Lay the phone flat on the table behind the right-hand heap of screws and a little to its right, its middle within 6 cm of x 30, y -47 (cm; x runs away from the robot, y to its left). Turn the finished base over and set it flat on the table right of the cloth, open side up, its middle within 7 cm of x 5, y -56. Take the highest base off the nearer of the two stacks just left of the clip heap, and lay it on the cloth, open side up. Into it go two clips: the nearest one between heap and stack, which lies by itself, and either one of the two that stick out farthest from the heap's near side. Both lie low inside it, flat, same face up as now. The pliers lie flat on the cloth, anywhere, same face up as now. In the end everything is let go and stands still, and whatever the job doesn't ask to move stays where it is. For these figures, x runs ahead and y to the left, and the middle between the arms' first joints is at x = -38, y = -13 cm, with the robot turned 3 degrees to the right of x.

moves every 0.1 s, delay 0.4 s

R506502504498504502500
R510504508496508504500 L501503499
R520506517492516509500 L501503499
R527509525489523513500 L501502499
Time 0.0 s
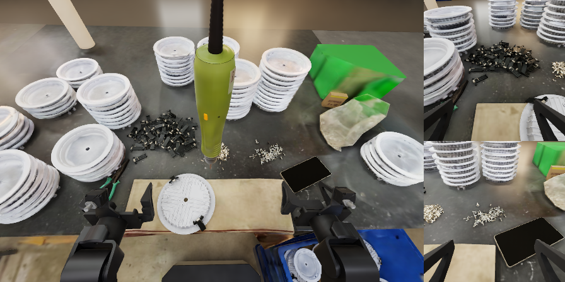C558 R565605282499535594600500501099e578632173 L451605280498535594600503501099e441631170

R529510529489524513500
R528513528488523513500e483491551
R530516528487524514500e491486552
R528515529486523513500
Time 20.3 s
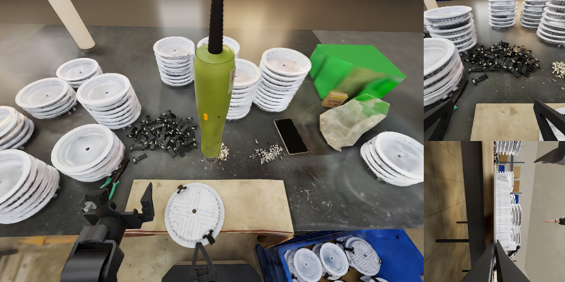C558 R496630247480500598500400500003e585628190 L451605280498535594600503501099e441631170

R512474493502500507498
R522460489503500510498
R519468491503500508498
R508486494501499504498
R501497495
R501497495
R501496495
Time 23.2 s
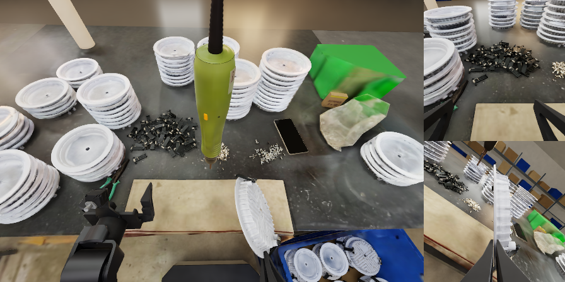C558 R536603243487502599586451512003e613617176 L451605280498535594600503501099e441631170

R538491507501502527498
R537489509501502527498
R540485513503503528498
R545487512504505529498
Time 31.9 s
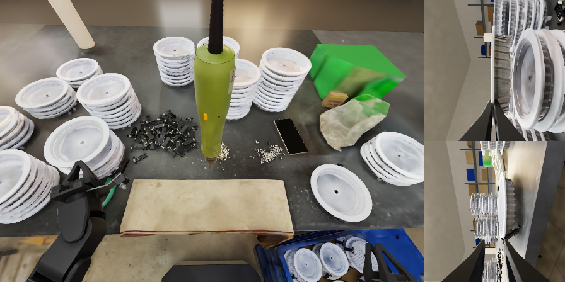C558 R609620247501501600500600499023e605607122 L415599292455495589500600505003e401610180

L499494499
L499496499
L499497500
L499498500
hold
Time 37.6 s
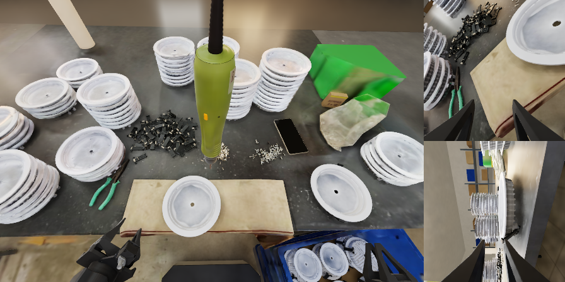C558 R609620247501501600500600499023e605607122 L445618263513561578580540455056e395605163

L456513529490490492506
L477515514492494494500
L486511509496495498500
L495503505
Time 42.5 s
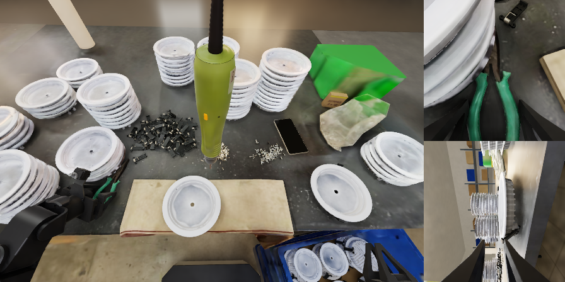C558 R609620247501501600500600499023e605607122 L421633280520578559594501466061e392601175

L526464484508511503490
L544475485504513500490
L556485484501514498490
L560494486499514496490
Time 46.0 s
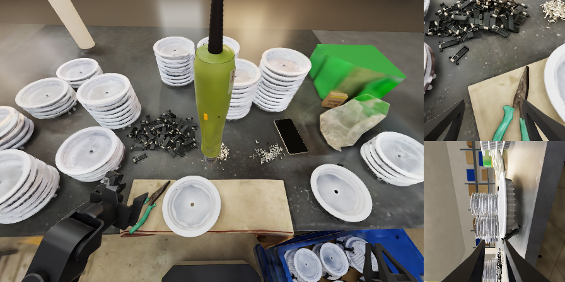C558 R609620247501501600500600499023e605607122 L447618284512568573597506478071e410615184

L491509544501473494500
L493513540500475494500
L492524527495482497500
L497534516491490498500
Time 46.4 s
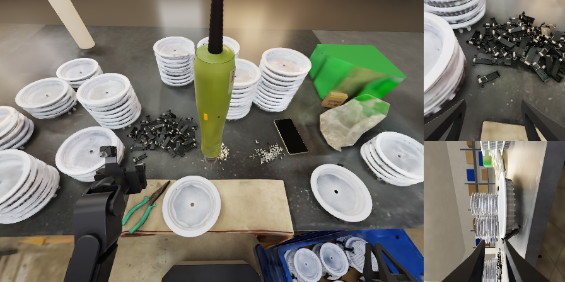C558 R609620247501501600500600499023e605607122 L441616304482561577596495527068e430621200

L494533505491494501500
L496528501492497501500
L498515500496499500500
L499507501
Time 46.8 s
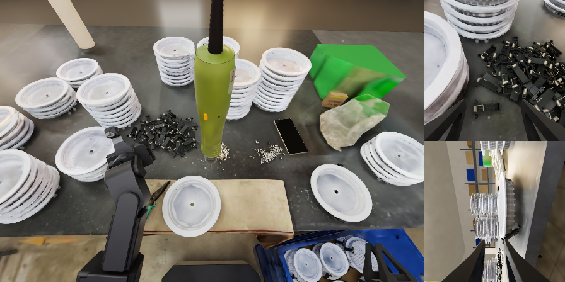C558 R609620247501501600500600499023e605607122 L440620314468563571588492547068e441620210

L499503501
L498503501
L499503500
L498503500
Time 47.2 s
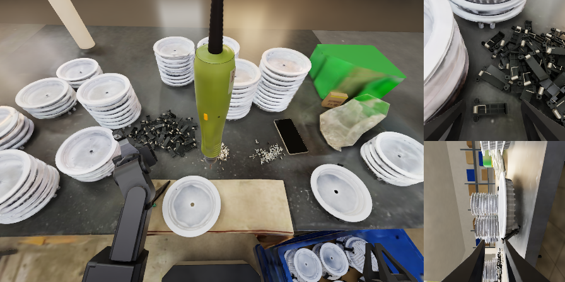C558 R609620247501501600500600499023e605607122 L439627314466567566587495549068e443619211

L499503500
L500502500
hold
hold
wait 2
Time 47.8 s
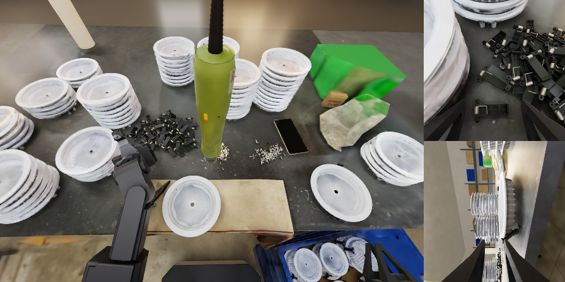C558 R609620247501501600500600499023e605607122 L438627314466567566587495549068e443619211

L499505500498498501494
L499510499496497501494
L501509500497499500500
L501508499498500500500
L500507499498500501500
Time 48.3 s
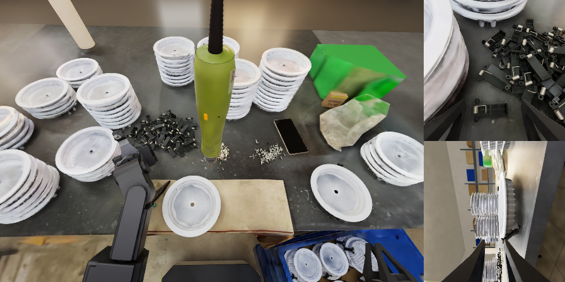C558 R609620247501501600500600499023e605607122 L438628314465568564586496551064e443619212

L500509499497500501500
L500506499
L501504500499500500500
L501504500499500500500
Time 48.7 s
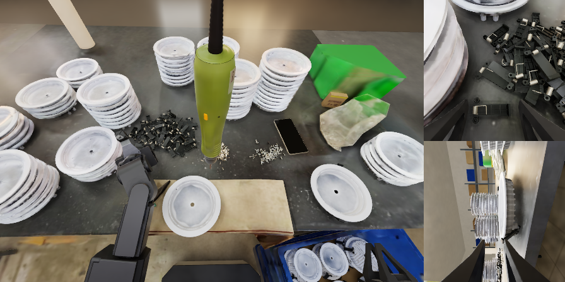C558 R609620247501501600500600499023e605607122 L438631314465570562586498552062e444619212

L501505500
L501505500498500500500
L501505499
L501504498
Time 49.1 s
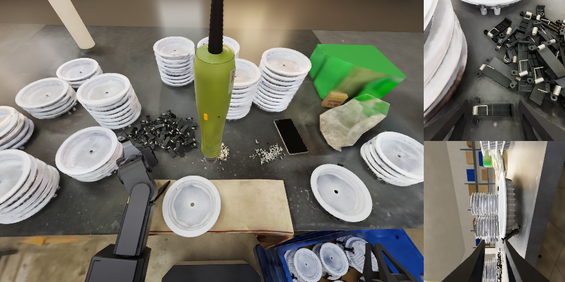C558 R609620247501501600500600499023e605607122 L438633314464571561586499552062e444619213

L501504498499500500460
L501504498499500501460
L502504498499500500460
L502504498499500500460
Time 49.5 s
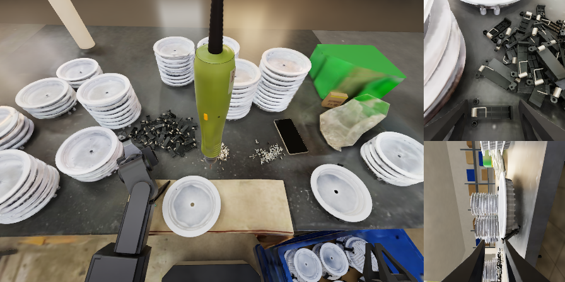C558 R609620247501501600500600499023e605607122 L438633314464571560585499552055e444619213

L501503499499500500460
L501502499499500500460
L501502499
L501502499
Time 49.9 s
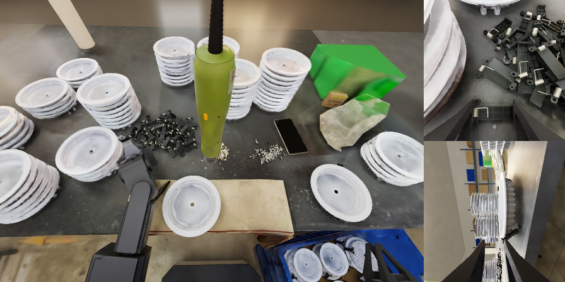C558 R609620247501501600500600499023e605607122 L438633314464571560585499552047e444619213

hold
hold
L500494500502500500490
L500487500504501500490
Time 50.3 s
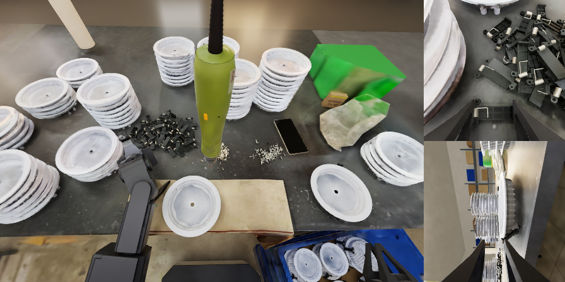C558 R609620247501501600500600499023e605607122 L438633314464572560585499552047e444619213

L501467501510501499490
L500448500516501499490
L511448492516506499490
L520457483512510500490
L533474471506515502490
L546481465503520503490
L549484462503522503490
L547484462503522503490
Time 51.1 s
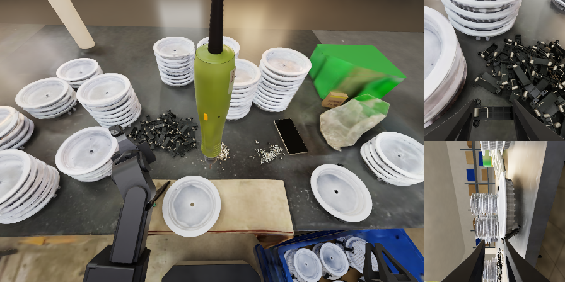C558 R609620247501501600500600499023e605607122 L443617312470562573589491545047e444620210

L546486462502521503490
L547489463502520502490
L546495463502520502490
L545500463501520502490
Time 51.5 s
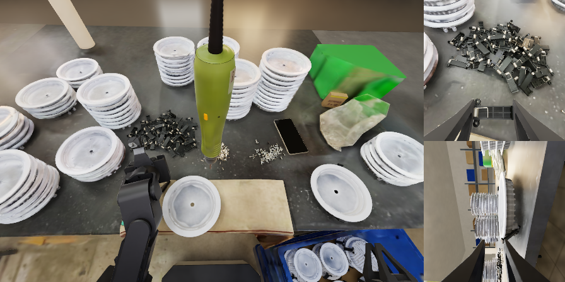C558 R609620247501501600500600499023e605607122 L467614298493562578599495513047e444625201

L536508468499516502490
L529513474497513503490
L515521484495507503490
L505526492494502503490
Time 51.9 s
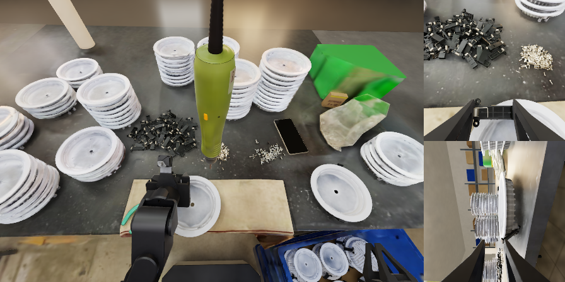C558 R609620247501501600500600499023e605607122 L486615286512564576599497486047e444627196

L499524496494500503490
L499518496496501502490
L499508497
L499504496
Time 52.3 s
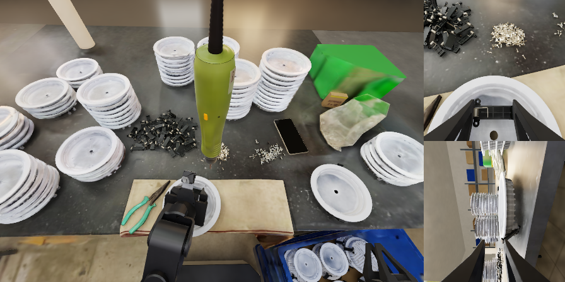C558 R609620247501501600500600499023e605607122 L492621281516569571598500479047e444628193

L499501496500500500514
L499501497500500500514
L499501497501501500513
L499500497
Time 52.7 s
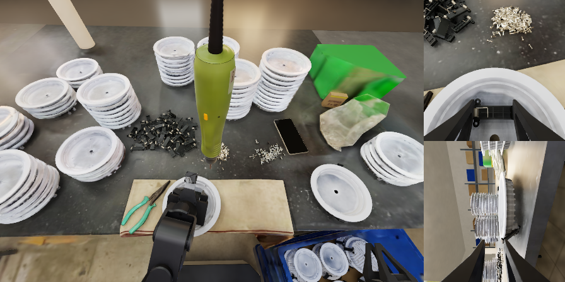C558 R609620247501501600500600499023e605607122 L492626281515572568598500479047e444628192

L499500496
L499499498
L499498499
L499498499
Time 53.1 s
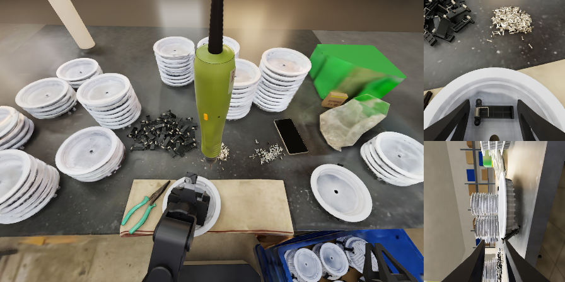C558 R609620247501501600500600499023e605607122 L492626281515572568598500479058e444628192

hold
hold
hold
hold
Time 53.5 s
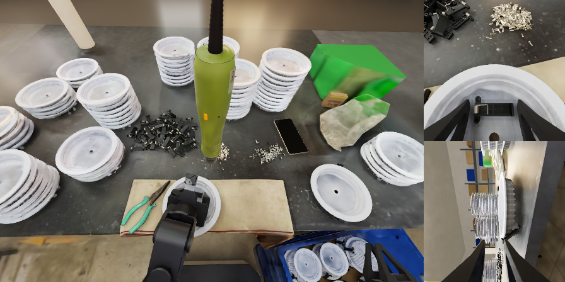C558 R609620247501501600500600499023e605607122 L492626280515571568598500478058e444628192

hold
L500490501502500499500
L500480501505500498500
L498467505508498496500
L495460509510496495500
L486470525507487491492
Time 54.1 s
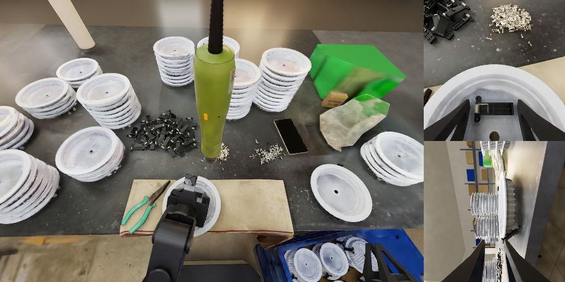C558 R609620247501501600500600499023e605607122 L492625280516571569598500478058e444628191

L476480541504479489492
L474490553501474487486
L472499555499472487491
L471504554497472487486e526486538
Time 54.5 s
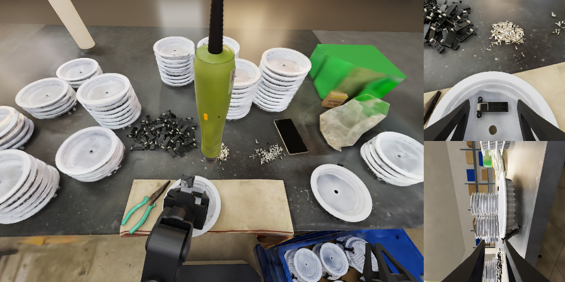C558 R609620247501501600500600499023e605607122 L488615284514563576599493488054e448628194

L473504553497473487491e520480544
L477506548496478491489
L482512540494481491494
L494523524491489495500
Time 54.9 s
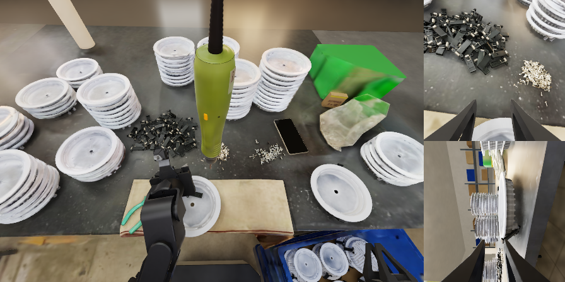C558 R609620247501501600500600499023e605607122 L477614300497561579594476523037e456626202

L498530514489495498500e496488518
L499527506491498500500e489492513
L498517506494500505500
L497504505498499503500
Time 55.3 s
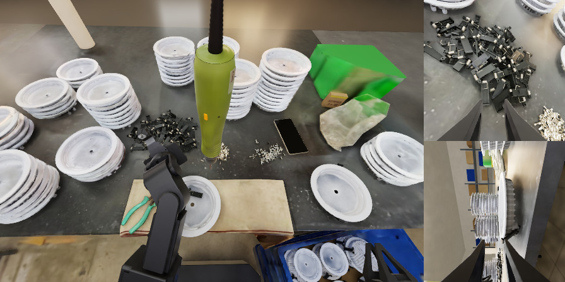C558 R609620247501501600500600499023e605607122 L468620315483568572581468549026e460620214

L501497506
L501493505
L501494505
L501494505
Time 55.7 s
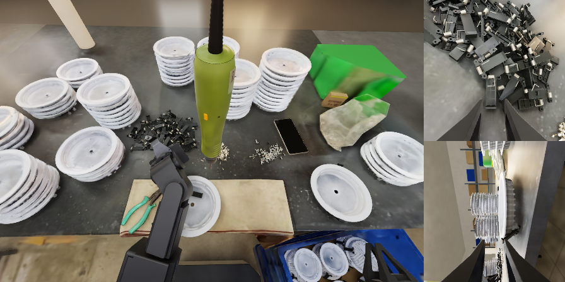C558 R609620247501501600500600499023e605607122 L468628315482573566581473552026e459618217

L501494505
L501495504
L501498502
hold
hold
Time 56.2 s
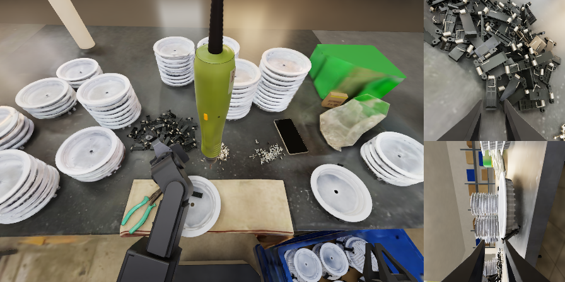C558 R609620247501501600500600499023e605607122 L468627316482573566581473552026e459618217

hold
hold
L501505500498501500500
L501509501497501500500
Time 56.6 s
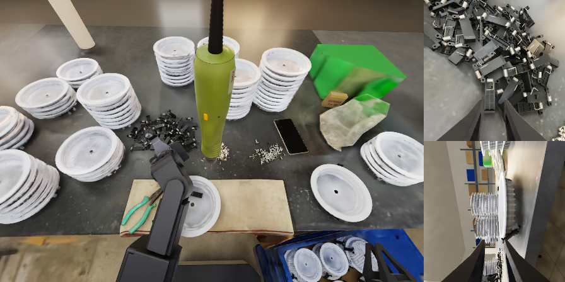C558 R609620247501501600500600499023e605607122 L468626316481573566581474552026e459617218

L501510501496501501500
L500506500e490496506
L500505500498500501500e488495506
L497505501
L495509501498500501500
L498507500
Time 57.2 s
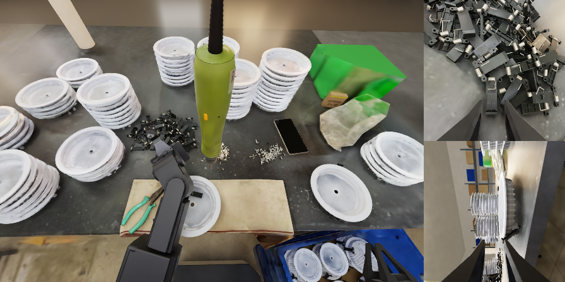C558 R609620247501501600500600499023e605607122 L469629316482575563581476553026e458617219

L498506500498500500500
L498504500e490496505
L498503500e490496505
L495501500
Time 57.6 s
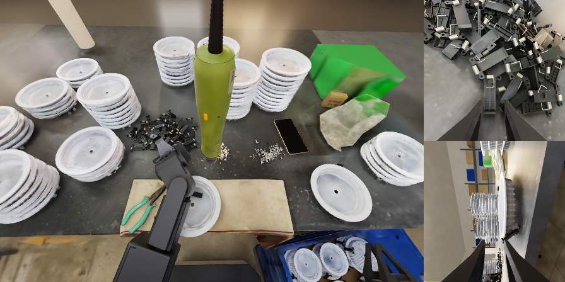C558 R609620247501501600500600499023e605607122 L469632316480576562582478553026e456616220

L496503499
L498502499
L498502499
L497502499
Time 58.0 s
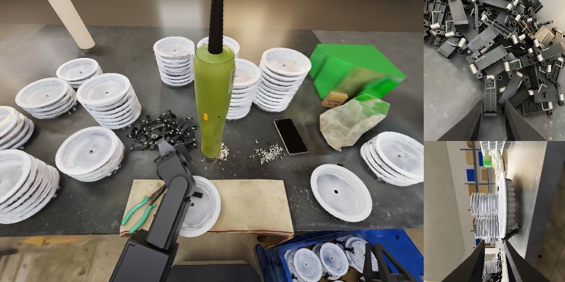C558 R609620247501501600500600499023e605607122 L469632317481576562582478553026e455615221

L497502499
hold
hold
hold
hold
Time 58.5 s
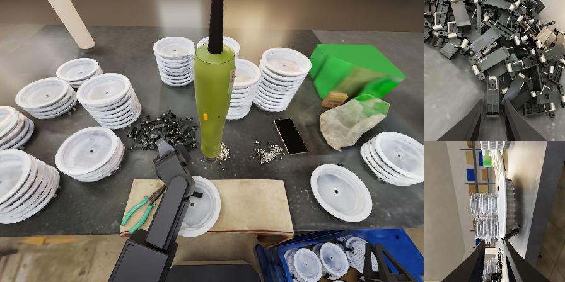C558 R609620247501501600500600499023e605607122 L468632317480576561582479553026e454615221

L501500500499500500474
L501500500499500500474
L500500500500500500487
L500500500500500500487
L500501500500500500487
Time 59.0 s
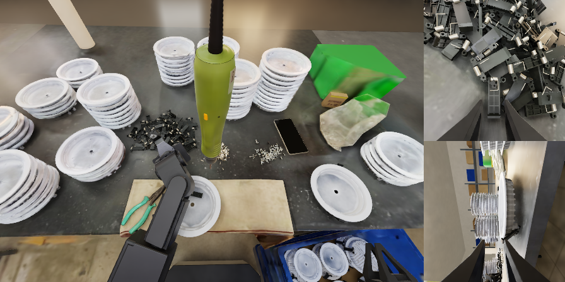C558 R609620247501501600500600499023e605607122 L468632316480577561582479553014e454615221

hold
hold
hold
hold
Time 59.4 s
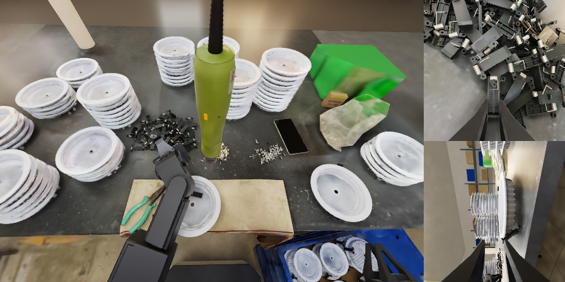C558 R609620247501501600500600499023e605607122 L468632316480577561582479553014e454615221

L500493500502500499490
L500486500504500498490
L500465500511501497490
L500446500517501495490
L505450484514503497490
L510464467508505500490e484508487
L518481449502507504490e481510482
L523487440499509507490
L529491438498511506490
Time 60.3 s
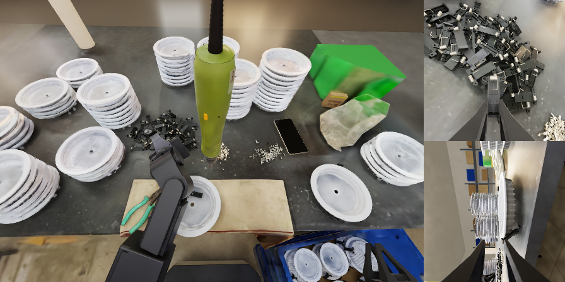C558 R609620247501501600500600499023e605607122 L470616316485568572582468547014e452616220

L528493438498510506490
L525497440498509505490e549534437
L529503438496507500490
L526508444495504498490
